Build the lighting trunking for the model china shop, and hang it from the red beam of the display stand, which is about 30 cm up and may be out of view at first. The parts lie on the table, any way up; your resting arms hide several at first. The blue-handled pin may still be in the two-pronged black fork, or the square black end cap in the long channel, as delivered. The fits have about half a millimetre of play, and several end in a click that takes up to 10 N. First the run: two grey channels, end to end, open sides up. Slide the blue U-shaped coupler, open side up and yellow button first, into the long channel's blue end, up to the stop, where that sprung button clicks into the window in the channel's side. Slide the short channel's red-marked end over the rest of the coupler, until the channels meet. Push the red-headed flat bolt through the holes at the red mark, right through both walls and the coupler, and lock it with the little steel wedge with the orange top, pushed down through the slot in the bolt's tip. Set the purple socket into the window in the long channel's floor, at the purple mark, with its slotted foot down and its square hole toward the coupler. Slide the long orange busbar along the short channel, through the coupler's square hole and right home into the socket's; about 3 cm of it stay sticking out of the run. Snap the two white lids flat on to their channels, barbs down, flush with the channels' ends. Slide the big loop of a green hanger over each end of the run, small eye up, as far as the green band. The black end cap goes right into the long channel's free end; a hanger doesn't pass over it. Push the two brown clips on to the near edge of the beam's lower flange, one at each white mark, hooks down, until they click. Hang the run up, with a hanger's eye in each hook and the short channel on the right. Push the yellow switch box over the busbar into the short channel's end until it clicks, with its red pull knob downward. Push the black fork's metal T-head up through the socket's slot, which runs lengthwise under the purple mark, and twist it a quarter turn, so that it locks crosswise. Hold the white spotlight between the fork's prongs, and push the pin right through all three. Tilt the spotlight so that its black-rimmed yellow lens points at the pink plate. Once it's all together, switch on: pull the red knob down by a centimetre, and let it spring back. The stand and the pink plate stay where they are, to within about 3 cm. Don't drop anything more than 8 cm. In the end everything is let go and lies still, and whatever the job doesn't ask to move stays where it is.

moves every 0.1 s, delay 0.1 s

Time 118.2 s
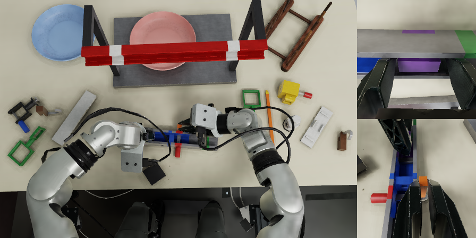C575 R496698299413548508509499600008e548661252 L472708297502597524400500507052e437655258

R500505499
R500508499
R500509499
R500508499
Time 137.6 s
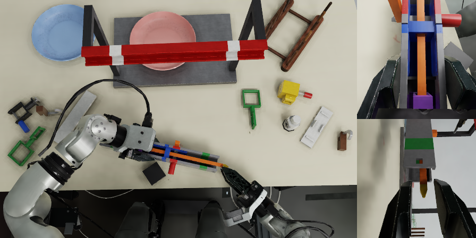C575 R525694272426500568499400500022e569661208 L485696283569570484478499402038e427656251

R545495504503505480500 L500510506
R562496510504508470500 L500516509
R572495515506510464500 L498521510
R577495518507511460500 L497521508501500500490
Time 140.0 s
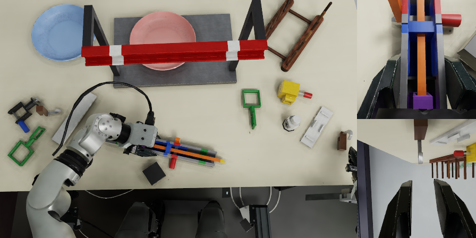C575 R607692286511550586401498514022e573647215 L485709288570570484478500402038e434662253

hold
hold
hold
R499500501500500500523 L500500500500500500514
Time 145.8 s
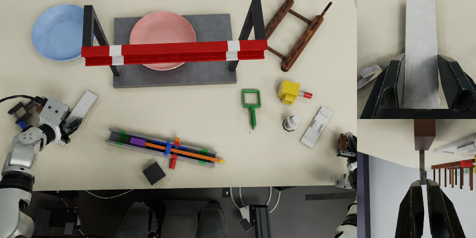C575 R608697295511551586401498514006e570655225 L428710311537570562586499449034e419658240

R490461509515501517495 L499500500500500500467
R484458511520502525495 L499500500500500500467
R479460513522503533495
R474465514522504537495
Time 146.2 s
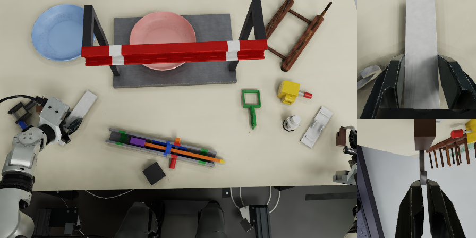C575 R603687297503538593405471514006e572652222 L428710311537570562586499449034e419658240

R472470514520505540495
R470475514519505542495
R469480514518505543495
R470482513517505543495
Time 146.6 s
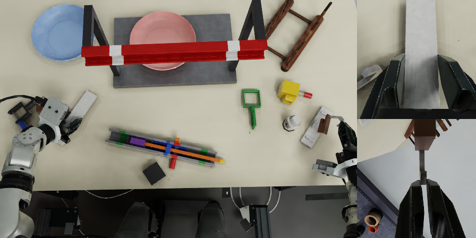C575 R593683301496518598431428510006e571655218 L428710311537570562586499449034e419658240

R470482511515505542495
R469483510513504542495
R468481510513503543495
R468481509512502543495
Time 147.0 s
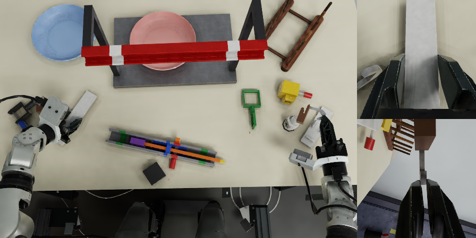C575 R581681304496502600475403501006e569661216 L428710311537570562586499449034e419658240

R467483508511501543495
R466482508510500543495
R465482507509499543495
R465480506509497543495
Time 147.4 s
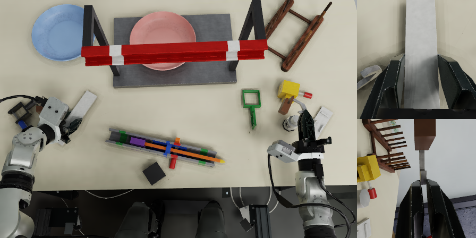C575 R568679306499491600527404491006e565669215 L428710311537570562586499449034e419658240

R463476505510495543495
R460476504510494543495
R457473504510492542495
R455471503510490541495
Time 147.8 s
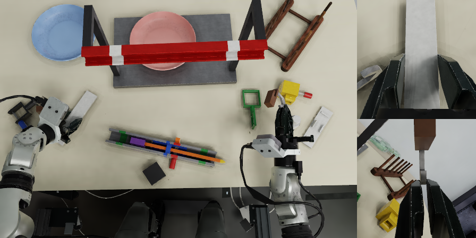C575 R554674309501481598571431486005e559677216 L428710311537570562586499449034e419658240

R452466501512488540495
R448463500513486539495
R445457499516484537495
R443450498518483535495
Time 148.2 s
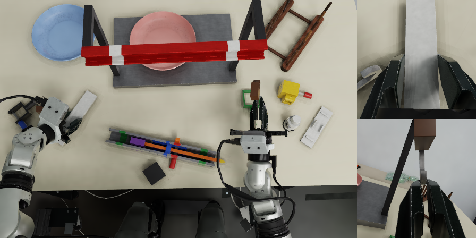C575 R537664310500467595596474491005e549683221 L428710311537570562586499449034e419658240

R452457503516485527495
R464466508513489519495
R480482506507494510495
R490491501503497505495
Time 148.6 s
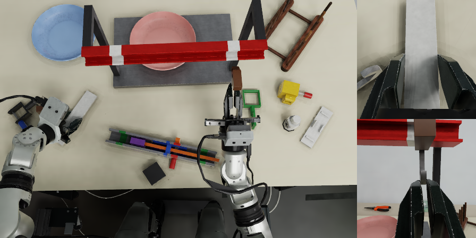C575 R524653313498453588600500502005e542685228 L428710311537570562586499449034e419658240

R496494498502498502495
R497493497502498501495
R496493497503498501495
R496492497503498501495
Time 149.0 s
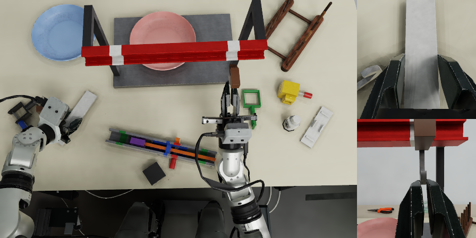C575 R524653313498453588600500503005e541685229 L428710311537570562586499449034e419658240

R497493497
R498495498
R498497499
hold
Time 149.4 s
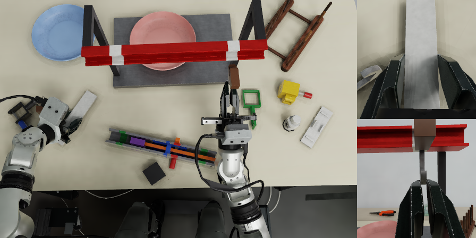C575 R523651313497451587600501504005e540685229 L428710311537570562586499449034e419658240

hold
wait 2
R500500502
R499501503
R500502504
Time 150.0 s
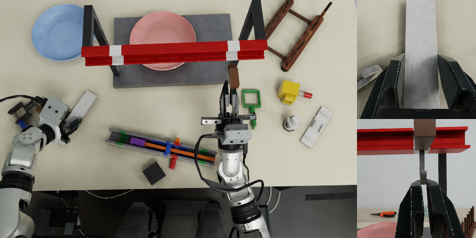C575 R522651313497451587600501504005e540685229 L428710311537570562586499449034e419658240

R500502505
R500502505
R501502505
R501502505
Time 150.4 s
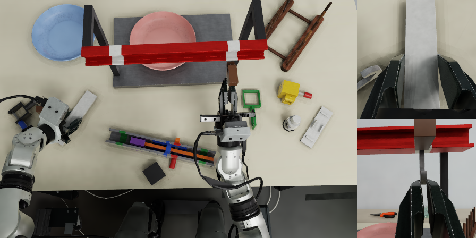C575 R522651314497451587600501505005e540684230 L428710311537570562586499449034e419658240

R501501505
R502501505
R502501505
R502501507
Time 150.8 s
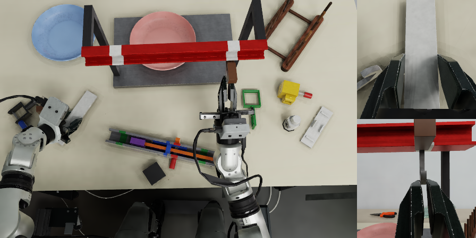C575 R522651316496451587600501505005e539684232 L428710311537570562586500449034e419658240

R502501508
R502501508
R502501508
R502501509
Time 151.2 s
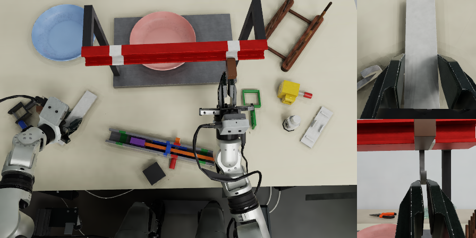C575 R522651318496451587600501505005e539683234 L428710311537570562586500449034e419658240

R502501508
R502501506
R502501505
R502502504499502500495
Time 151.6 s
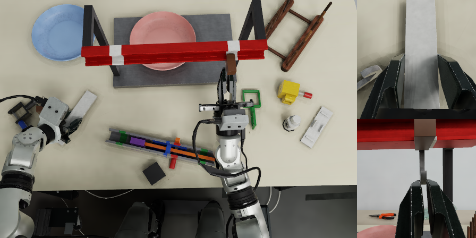C575 R522651320496451587600501505005e538683235 L428710311537570562586500449034e419658240

R502503504
R502504503498502499495
R503505503497501499495
R503506503497501499495
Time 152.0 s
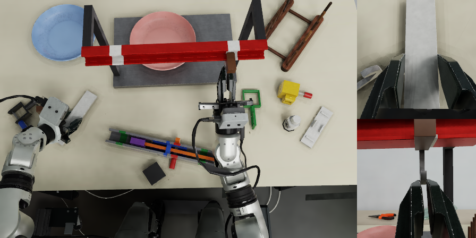C575 R522651321497451587600501504005e538683236 L428710311537570562586500449034e419658240

R503507504496501499495
R503508504496502499495
R503509505496502499495
R503510505495501499495
R503511506495501499495
R503512506494502499495
R504513506494502499495
R503513506494502499495
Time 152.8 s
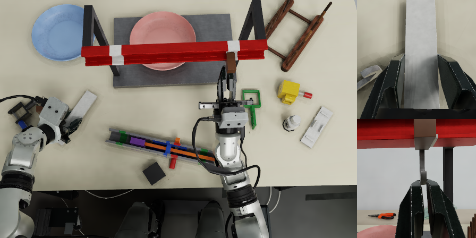C575 R522651321497451587600501504005e538682236 L428710311537570562586500449034e419658240

R503513506495502499495
R503513505495502499495
R503513505494502499495
R503513505494502498495
R503513505494501498495
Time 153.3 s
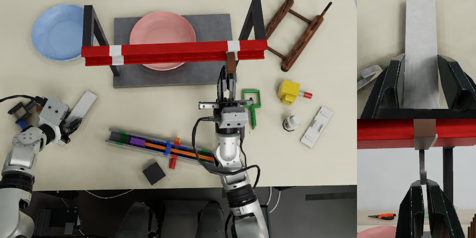C575 R522651321497451587600502504005e538682236 L428710311537570562586500449034e419658240

R503513505494501498495
R503513505494501498495
R504513505494502499495
R503513505494502499495
R502509504496501499495 L500494500
R501506503497501499495 L500488500
R501506503 L505483497499503500490
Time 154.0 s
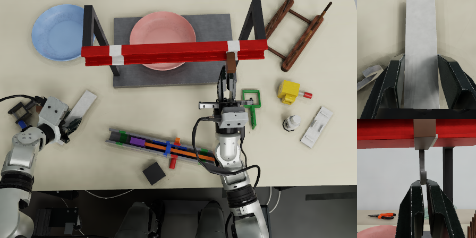C575 R522651321497451587600501504005e538682236 L427708310536570561586500449034e419657239

R501506503 L511479496500506499490
R501506503 L523472491500516499490
R501506503 L535467487500525499490
R501506503 L544466482499533500490
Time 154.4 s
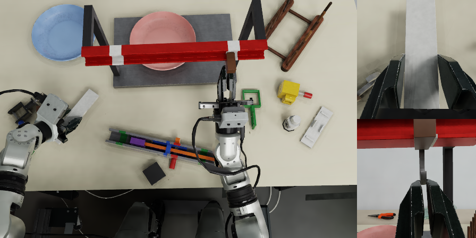C575 R522651321497451587600501504005e538682236 L434698309546569556577500436034e417652239

R501506503 L547471478498537501490
R501506503 L548480477499538501490
R501506503 L548487477499539501490
R501506503 L550498477499540501490
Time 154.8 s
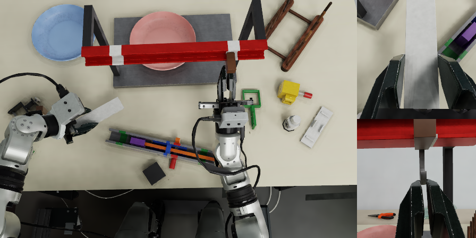C575 R522651321497451587600501504005e538682236 L450689301566569529541499409034e418649241

R501506503 L548503477500539501490
R501506503 L543513478500537501490
R501506503 L540518480501535501490
R501506503 L529521486501526501490
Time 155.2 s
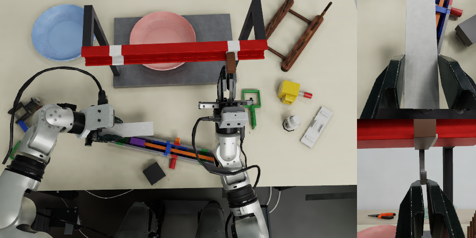C575 R522651321497452587600501504005e538682236 L468692293572569496496499400034e424652248

R501507503 L520522491501519501490
R501507503 L509514496501510501490
R501507503 L503507498500504501490
R501507503497500499495
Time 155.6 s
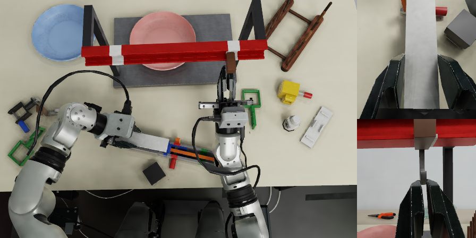C575 R522651321497452587600501504005e538682236 L473698291570570485480500402034e429656252

R501507504497500499495
R501507503497501499495
R501507503497501499495
R501507503497501499495
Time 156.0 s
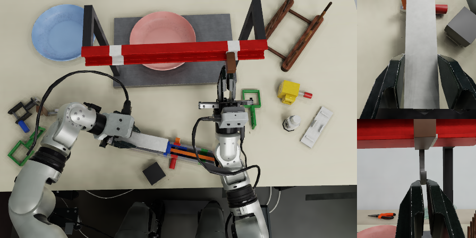C575 R522651321497451587600501504005e538682236 L473698291570570485480499402034e429656252

R501507504497501499495
R501507504497501499526
R502507504497501499526
R501504502498501499519
hold
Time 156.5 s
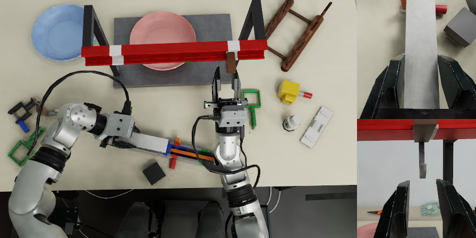C575 R522653322497454589600501504030e538682236 L473698291569570485479499402034e429656252

hold
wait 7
L500503500
L501506501500501500490
L500508501
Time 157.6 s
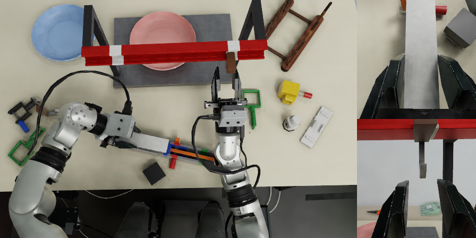C575 R522653322497454589600500503030e538682236 L474698291570570484479499402034e429656252

L498508500
L497508500
L498508499
L498508499
